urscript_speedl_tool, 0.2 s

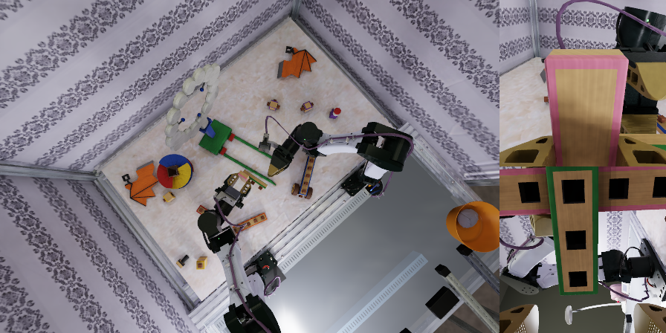R 67 763 60, -60 -3 -80, 6 100 -8, 55. L -28 735 40, 56 5 82, 83 -6 -56, 31. Camera 950, -1 99 11, 100 1 0

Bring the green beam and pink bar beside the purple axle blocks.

speedl(in_tool([0.000, -0.002, 0.001, 0.01, 0.01, -0.01]), a=5) # right
rq_move(107) # right
speedl(in_tool([0.002, -0.001, -0.001, 0.00, 0.00, 0.00]), a=5) # left
rq_move(255) # left
